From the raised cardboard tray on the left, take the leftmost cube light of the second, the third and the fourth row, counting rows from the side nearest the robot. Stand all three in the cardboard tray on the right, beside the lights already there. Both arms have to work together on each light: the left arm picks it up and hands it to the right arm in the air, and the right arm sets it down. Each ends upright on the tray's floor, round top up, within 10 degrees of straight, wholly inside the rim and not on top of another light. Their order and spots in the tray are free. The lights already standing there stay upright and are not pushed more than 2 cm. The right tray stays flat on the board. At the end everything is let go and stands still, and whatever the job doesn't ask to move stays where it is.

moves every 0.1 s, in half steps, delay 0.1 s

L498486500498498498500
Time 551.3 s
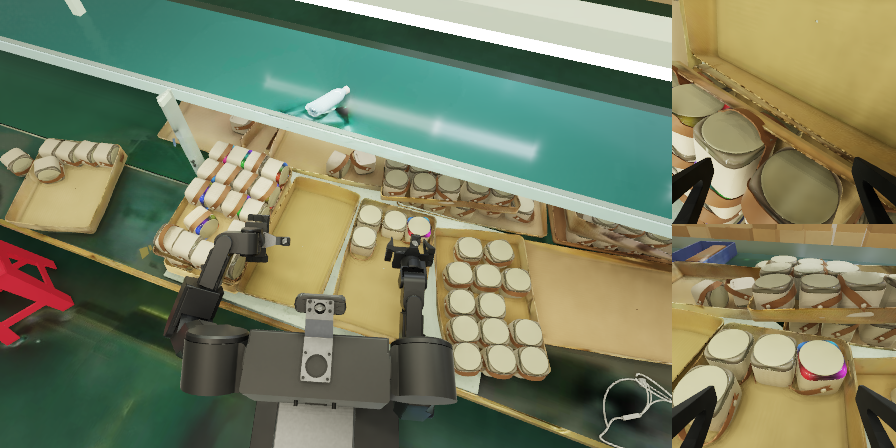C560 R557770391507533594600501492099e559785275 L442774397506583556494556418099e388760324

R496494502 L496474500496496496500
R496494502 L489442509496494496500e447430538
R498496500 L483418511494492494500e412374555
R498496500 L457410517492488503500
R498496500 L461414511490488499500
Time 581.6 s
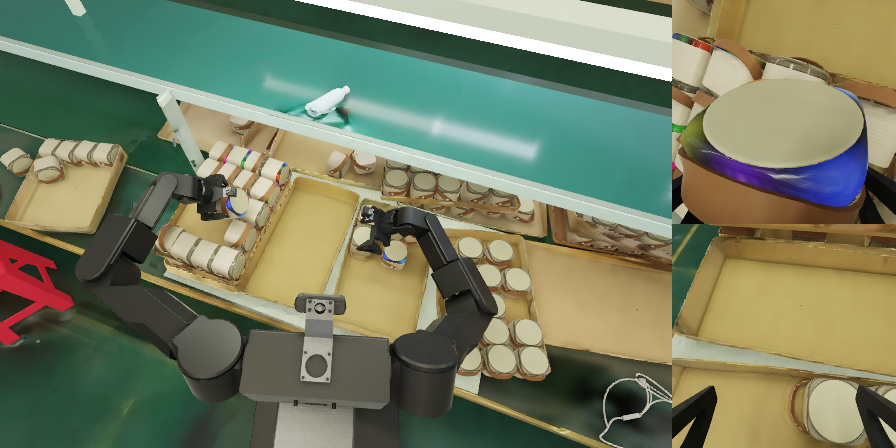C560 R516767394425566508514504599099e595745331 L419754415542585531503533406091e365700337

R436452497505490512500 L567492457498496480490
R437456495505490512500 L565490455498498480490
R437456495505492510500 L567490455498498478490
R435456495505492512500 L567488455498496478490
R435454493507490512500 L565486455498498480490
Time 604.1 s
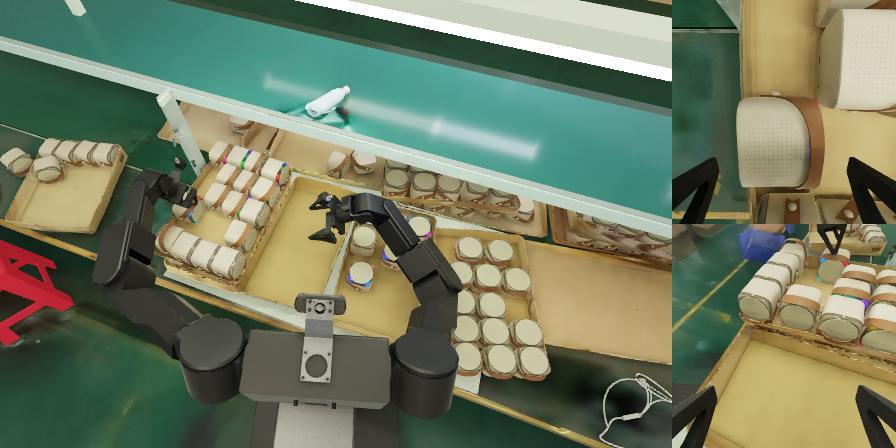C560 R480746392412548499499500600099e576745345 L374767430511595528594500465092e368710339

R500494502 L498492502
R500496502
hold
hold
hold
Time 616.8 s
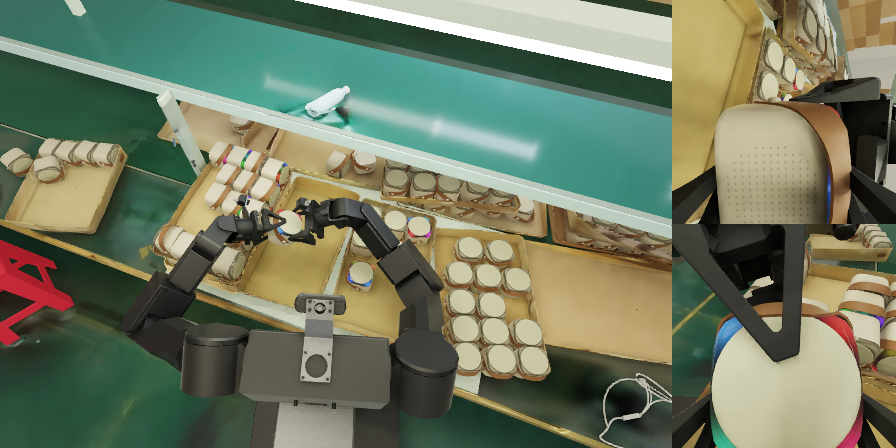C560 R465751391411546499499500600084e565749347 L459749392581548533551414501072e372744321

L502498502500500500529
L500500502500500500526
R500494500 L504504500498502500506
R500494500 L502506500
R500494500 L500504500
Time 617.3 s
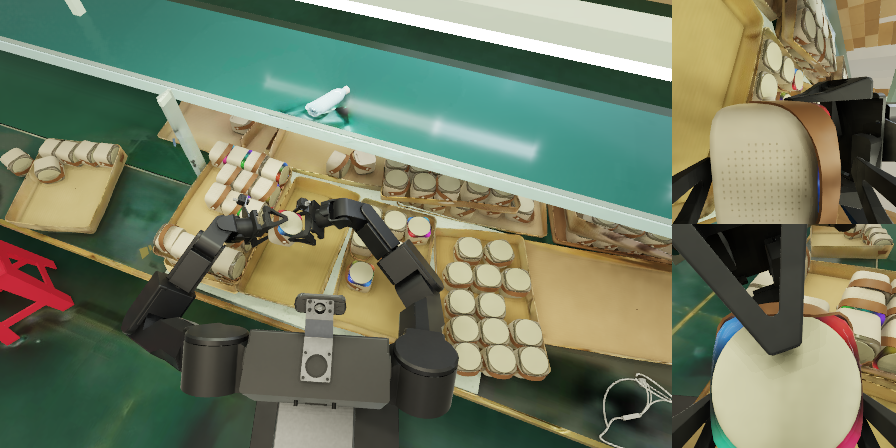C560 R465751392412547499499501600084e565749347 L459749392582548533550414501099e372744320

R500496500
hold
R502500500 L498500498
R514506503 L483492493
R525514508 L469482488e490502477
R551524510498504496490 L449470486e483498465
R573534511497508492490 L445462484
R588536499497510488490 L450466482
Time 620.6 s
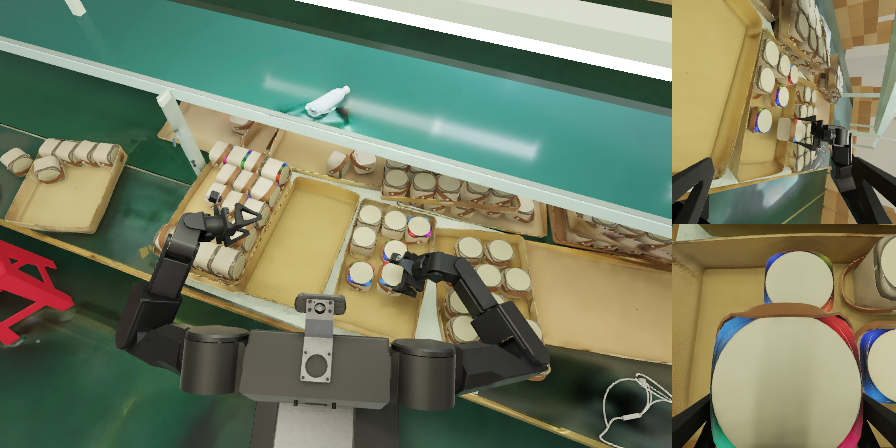C560 R548787364447583515526499597084e617740297 L443736385582548532550414501099e369745312

R518550505498506498490
R506550498494504500490
R502542504
R504542506
R508532503
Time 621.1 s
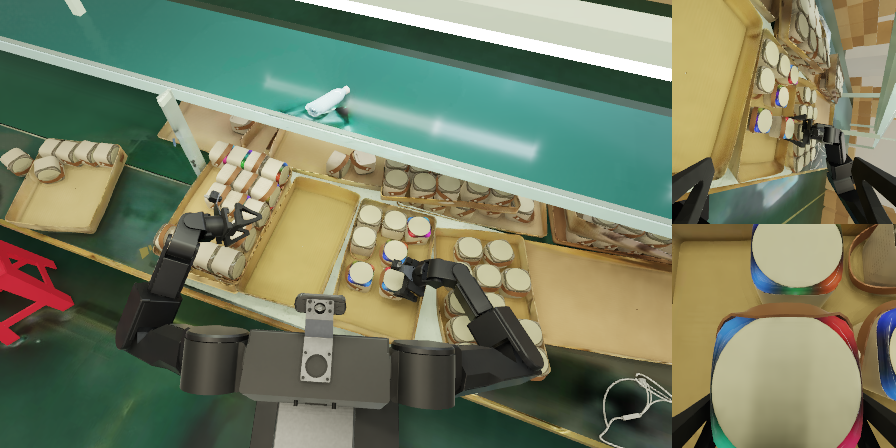C560 R550799365448584515527500596084e615744296 L443736385582548532550414501099e369745312

R506526502
R506520506
R504518504
R506516504
R506516504
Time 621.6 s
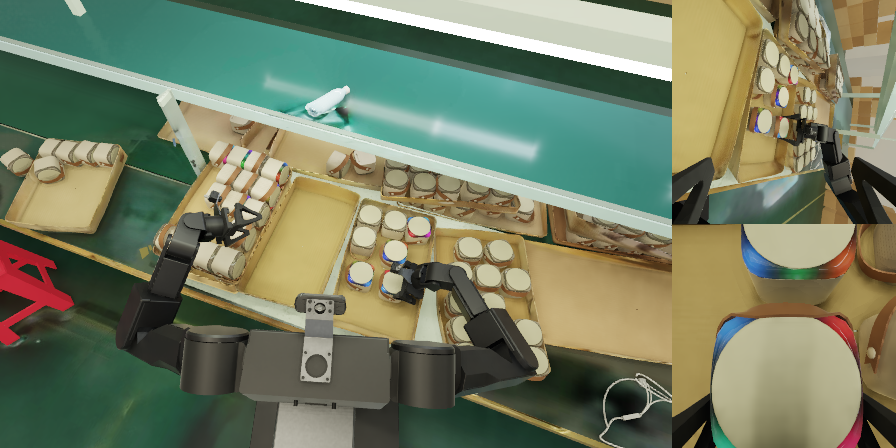C560 R550804365448584515528500596084e613747296 L443736385582548532550414501099e369745312

R506510504
R504512502
R504512504
R504510504
R506508502
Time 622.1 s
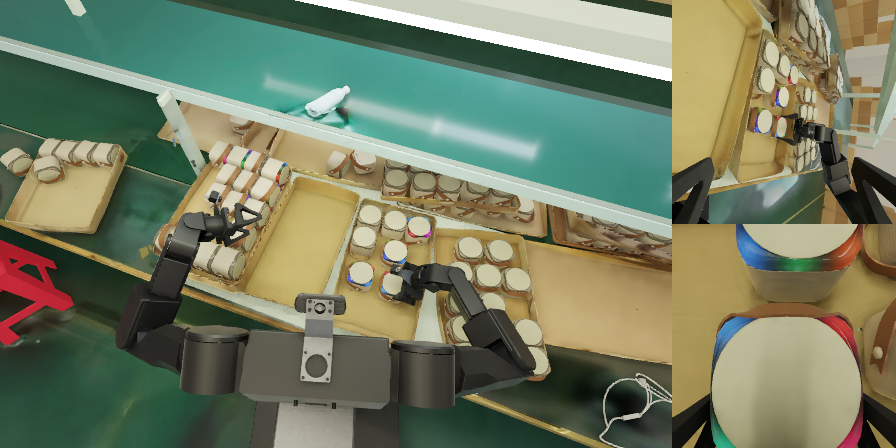C560 R550806365448584515527500596084e613748296 L443736385582548532550414501099e369745312

R506508502
R506508502
R506508502
R506508502
R506508500
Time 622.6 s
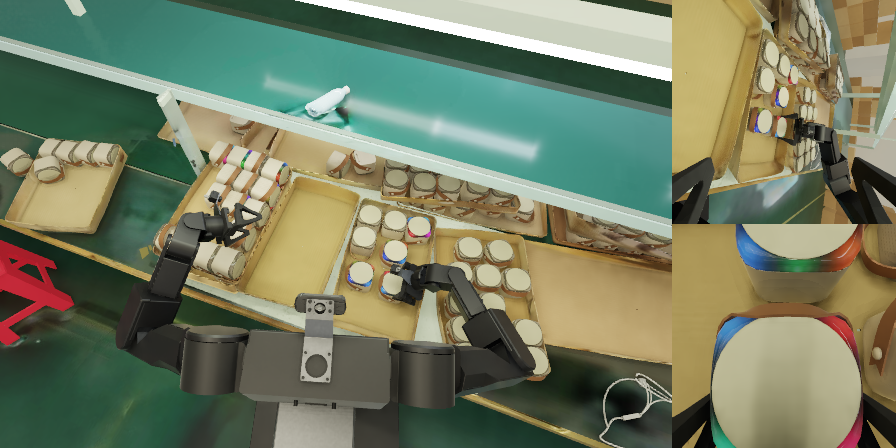C560 R550806365448584515527500596084e613748296 L443736385582548532550414501099e369745312

R506506500
R506508500500502498517
R504506500500502498517
R504506498498502498516
R498496500
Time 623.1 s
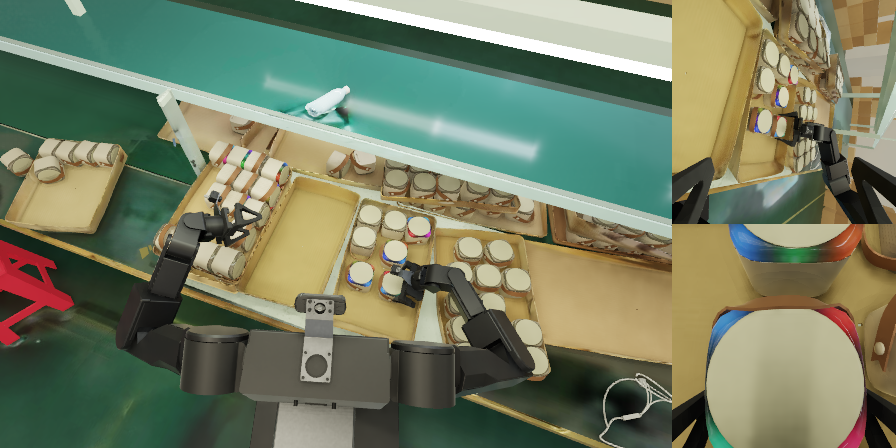C560 R551807365449585515529500596099e612748295 L443736385582548532550414501099e369745312

R498496500
R498496500
R498496500
R500484500
R502472500
R508448499
R508422499
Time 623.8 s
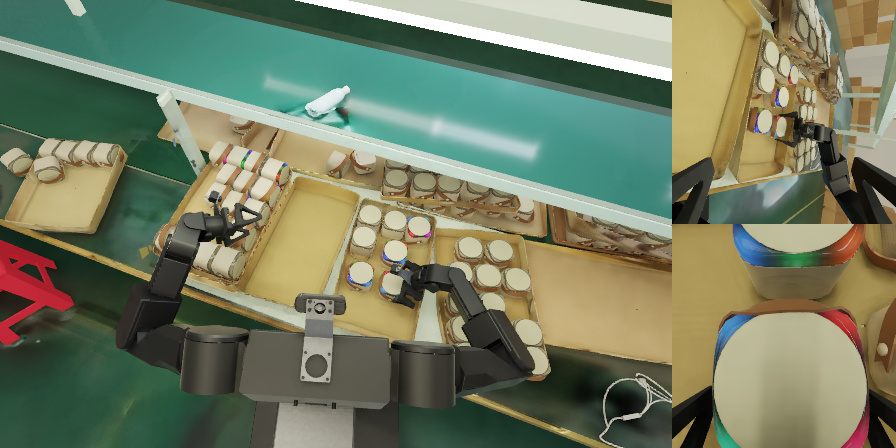C560 R550804364447584513530504595099e614746295 L443736385582548532550414501099e369745312

R518400503508496495500
R516392503508496497500
R510398499506496498500
R508408499506498496500
R504434498506496498500
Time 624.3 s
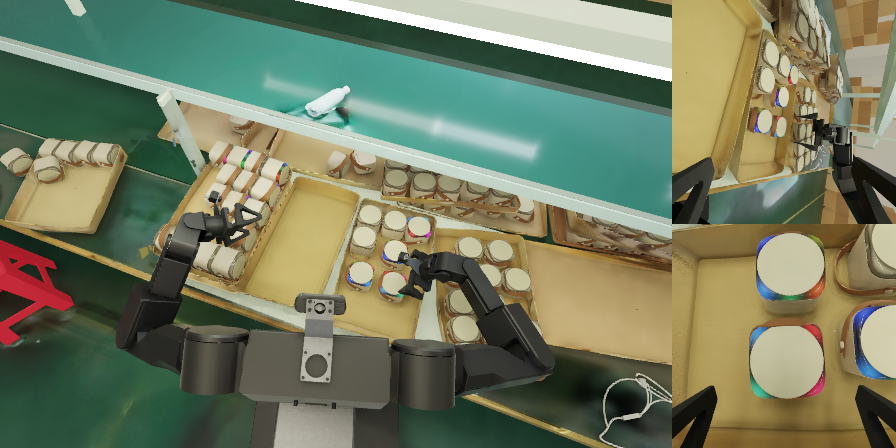C560 R553782365448584515531502595099e619737295 L443736385582548532550414501099e369745312

R502454494504494498500
R502478494
R502488496
R502496494
R500496494
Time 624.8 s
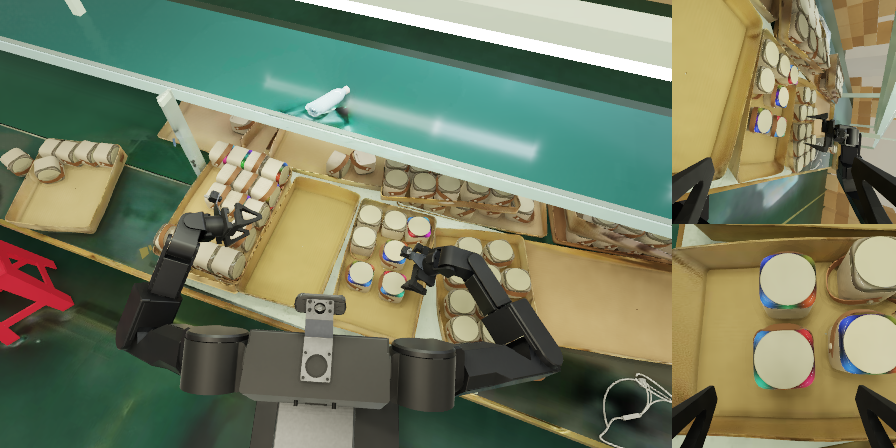C560 R553776364448584515529501596099e621733296 L443736385582548532550414501099e369745312

R500496496
hold
hold
hold
hold
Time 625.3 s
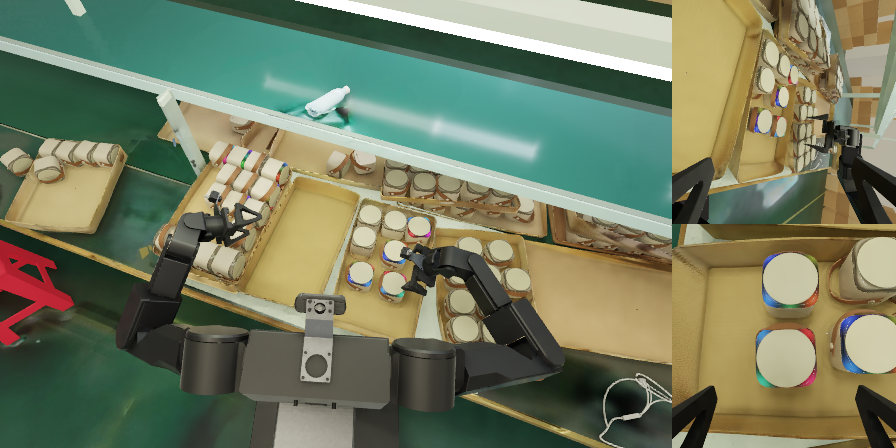C560 R553776364448584515528501596099e622732295 L443736385582548532550414501099e369745312

hold
hold
hold
hold
hold
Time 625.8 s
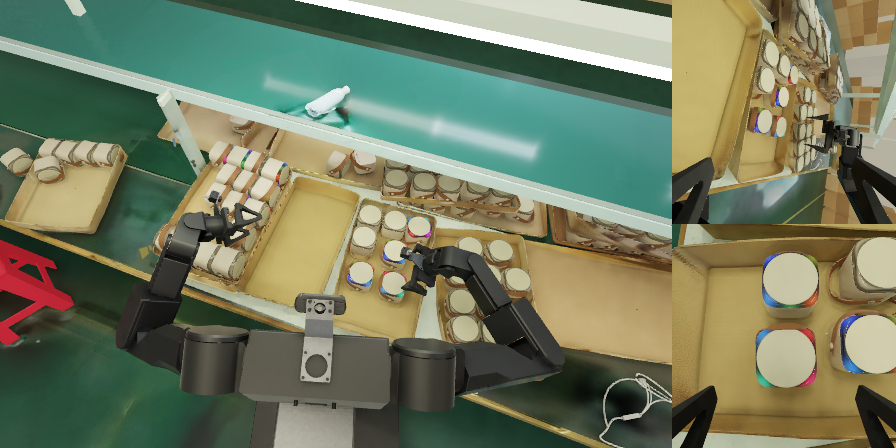C560 R553776364448584515528501596099e622732295 L443736385582548532550414501099e369745312

hold
hold
hold
hold
hold
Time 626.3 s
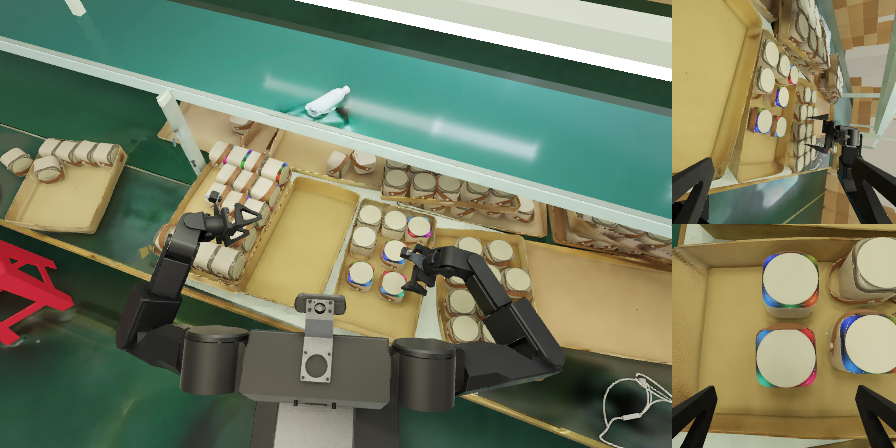C560 R553776364448584515528501596099e622732295 L443736385582548532550414501099e369745312

done
